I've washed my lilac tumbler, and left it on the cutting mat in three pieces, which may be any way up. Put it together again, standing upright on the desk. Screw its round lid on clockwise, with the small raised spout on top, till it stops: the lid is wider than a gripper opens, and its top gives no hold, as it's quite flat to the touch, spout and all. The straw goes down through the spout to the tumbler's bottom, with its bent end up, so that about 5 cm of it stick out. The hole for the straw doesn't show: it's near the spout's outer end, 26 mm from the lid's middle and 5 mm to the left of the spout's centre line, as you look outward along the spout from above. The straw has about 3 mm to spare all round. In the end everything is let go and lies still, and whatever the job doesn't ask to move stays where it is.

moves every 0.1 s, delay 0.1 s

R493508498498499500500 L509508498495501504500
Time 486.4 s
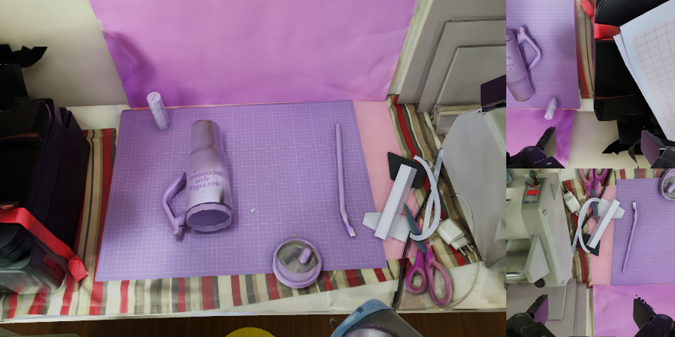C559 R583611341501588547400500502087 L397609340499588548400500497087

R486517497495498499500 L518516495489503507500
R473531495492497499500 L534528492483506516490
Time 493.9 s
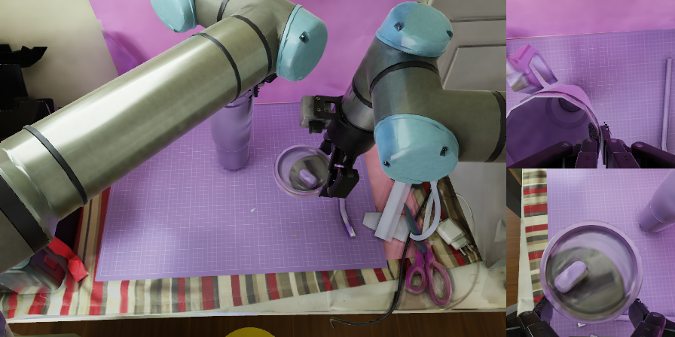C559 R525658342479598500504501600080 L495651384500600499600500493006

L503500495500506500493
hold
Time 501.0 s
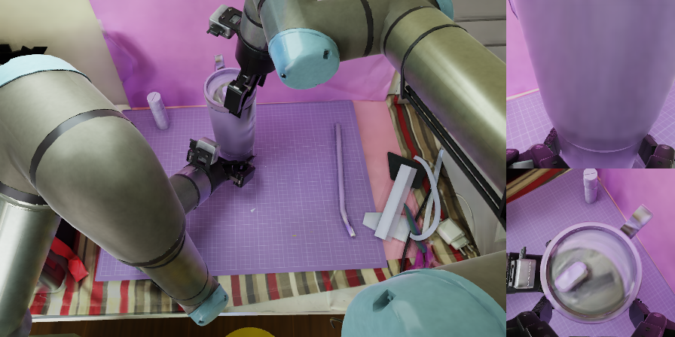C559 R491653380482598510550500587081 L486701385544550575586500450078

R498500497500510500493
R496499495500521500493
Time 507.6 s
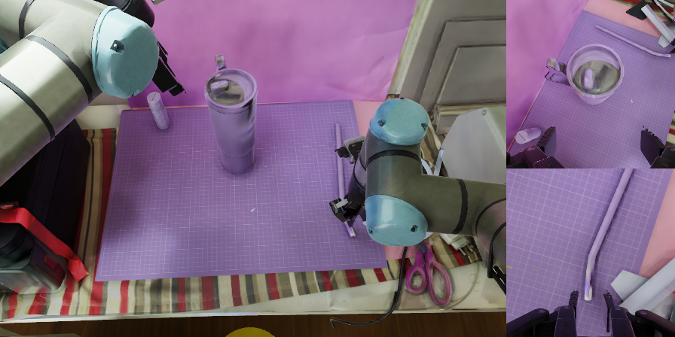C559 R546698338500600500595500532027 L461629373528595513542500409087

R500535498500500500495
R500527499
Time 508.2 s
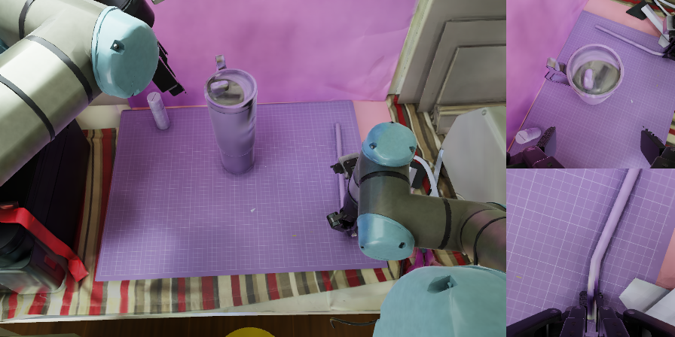C559 R546710338500600500595500532009 L461629373528595513542500409087

R500501499500500500491
R500501499500500500491
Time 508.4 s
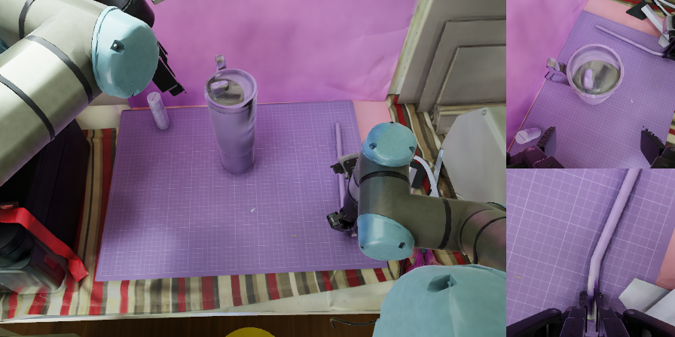C559 R546710338500600500595500532009 L461629373528595513542500409087

hold
hold
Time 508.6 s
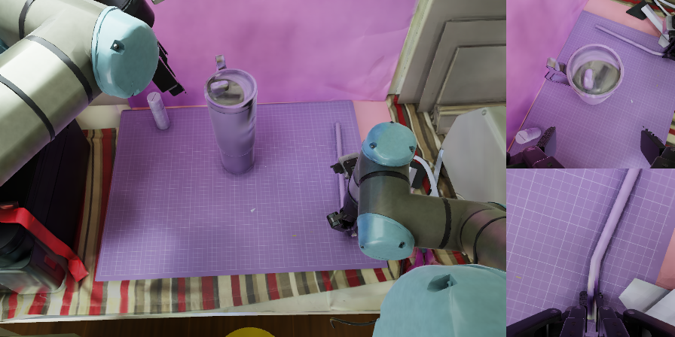C559 R546710338500600500595500532009 L461629373528595513542500409087

hold
hold
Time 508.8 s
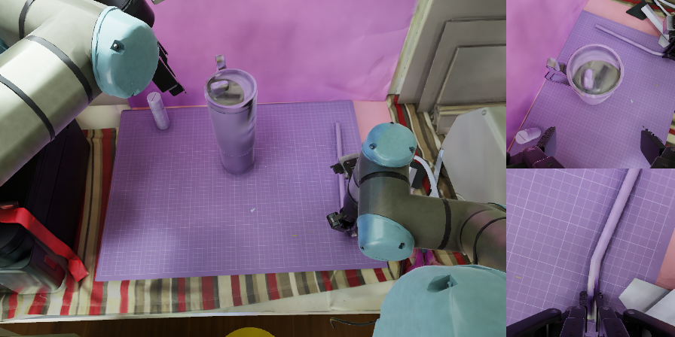C559 R546710338500600501595500532009 L461629373528595513542500409087

R500489499
R500478499
R498454502502504501491
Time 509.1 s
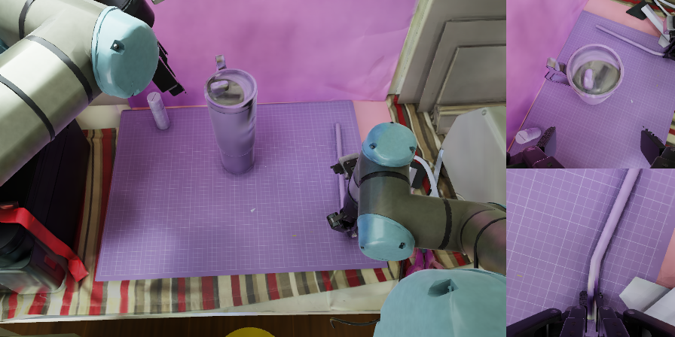C559 R546708338500600500595500532009 L461629373528595513542500409087

R495441505504508502491
R487428513511523506491
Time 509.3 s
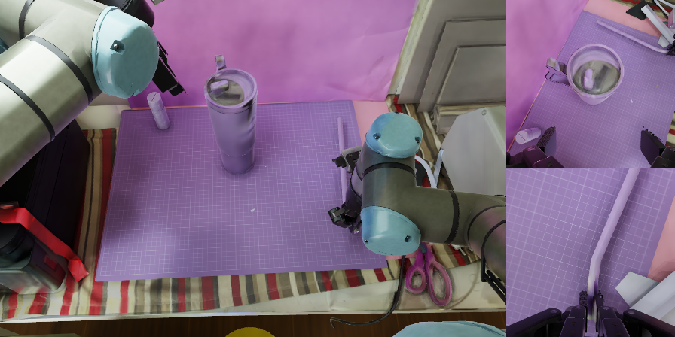C559 R545700338500600501595500530009 L461629373528595513542500409087

R481428519517535510491
R475428523521544516491
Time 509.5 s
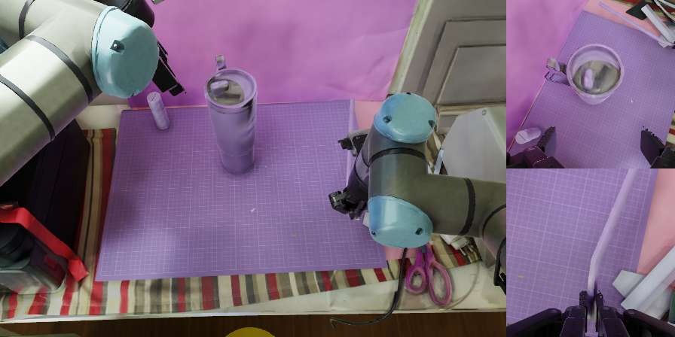C559 R543687340497600508599502516009 L461629373528595513542500409087

R474430524521544519491
R473431525519543524491
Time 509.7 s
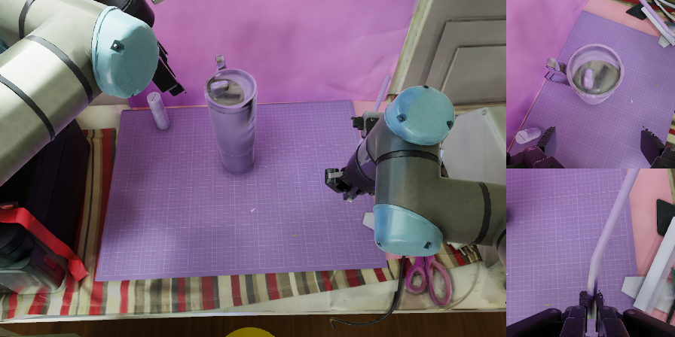C559 R538675344491597523599512489009 L461629373528595513542500409087

R473430525518541526491
R472429525517538531491
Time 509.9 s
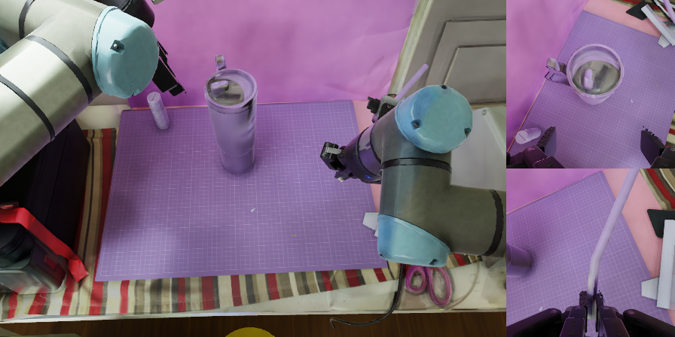C559 R533662349485591538590529466009 L461629373528595513542500409087

R472428525516537533491
R471427525513533538491
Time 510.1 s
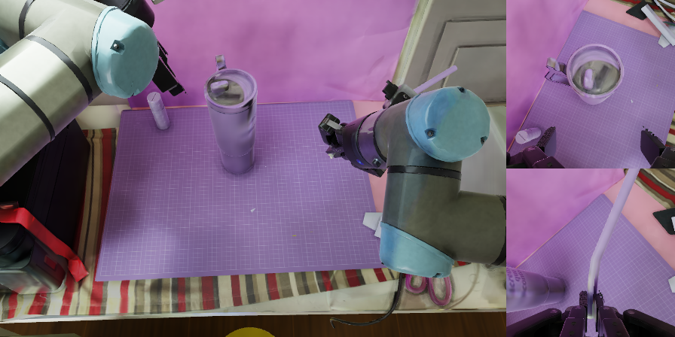C559 R529650353479583552572549450009 L461629373528595513542500409087

R471427525512530540491
R471424525510525543491
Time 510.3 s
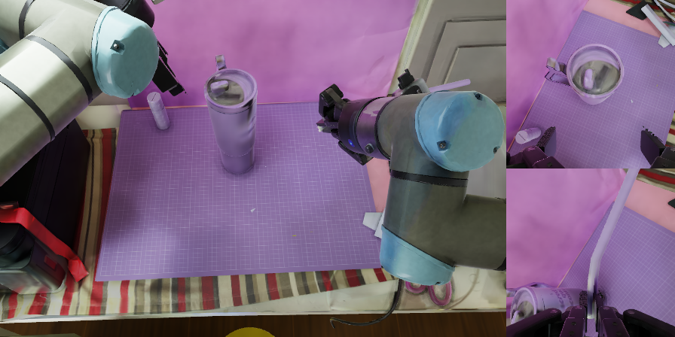C559 R523637358473573563547567443009 L461629373528595513542500409087

R470424525509523545491
R470423525505517547491
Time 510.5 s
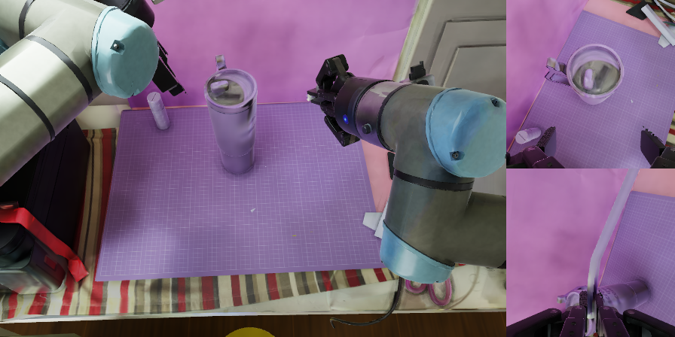C559 R518623362466559573517580443009 L461629373528595513542500409087

R469424525504513547491
R470422525501508547491
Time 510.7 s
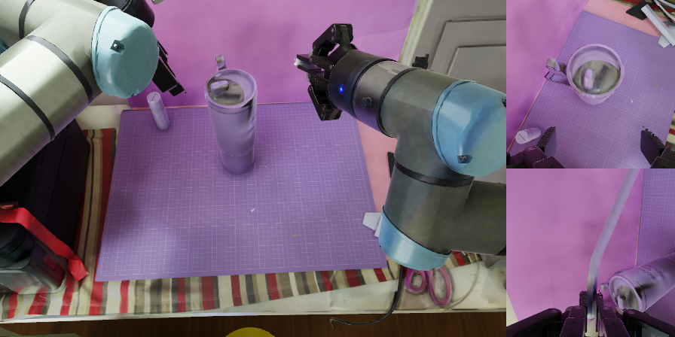C559 R513610367458545579487583446009 L461629373528595513542500409087

R469423524500505547491
R469425523498499546491
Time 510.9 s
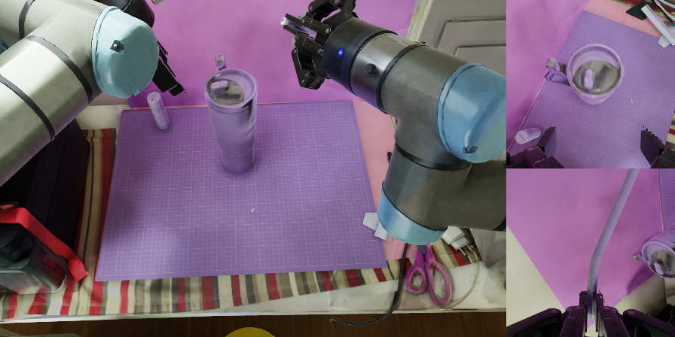C559 R507596371451531582460576448009 L461629373528595513542500409087

R467428522497496544491
R460443519496494535491
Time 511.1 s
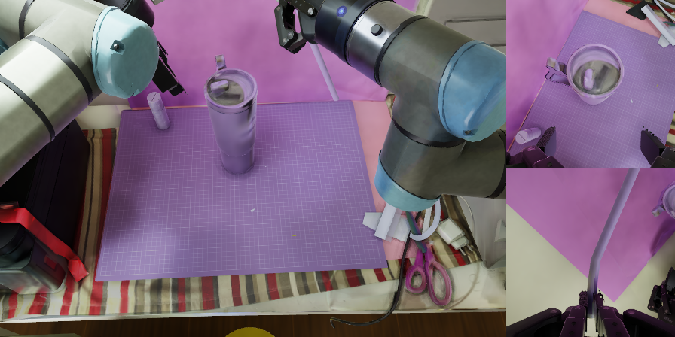C559 R502582376444516581441561447009 L461629373528595513542500409087

R452457515495494528491
R447483508497495515491
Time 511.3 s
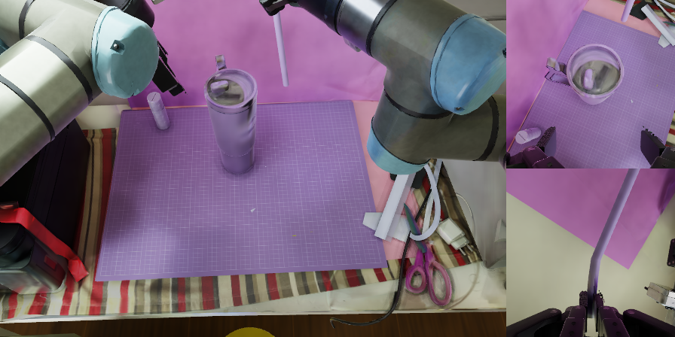C559 R495572379439505579431545444009 L461629373528595513542500409087

R447498503499498507491
R456508499
